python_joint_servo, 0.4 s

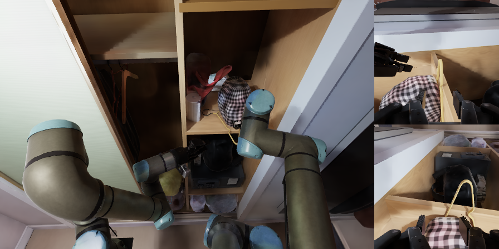R joints 71 -120 121 -122 -92 -22, 424 -313 1361, 48 -18 -86, 0 98 -21, 52. L joints 25 -79 141 -233 -85 -84, 369 -125 1302, 49 -86 -17, 0 19 -98, 44. Camera -122 -42 1962, 69 0 -73, -3 -100 -2
right.servo_j([1.238, -2.089, 2.106, -2.137, -1.599, -0.375])
right.gripper.move(0.052)
left.servo_j([0.435, -1.379, 2.465, -4.071, -1.486, -1.473])
left.gripper.move(0.044)

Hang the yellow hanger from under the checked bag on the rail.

right.servo_j([1.335, -1.992, 2.110, -2.253, -1.683, -0.320])
right.gripper.move(0.053)
left.servo_j([0.364, -0.996, 2.210, -4.372, -1.414, -1.563])
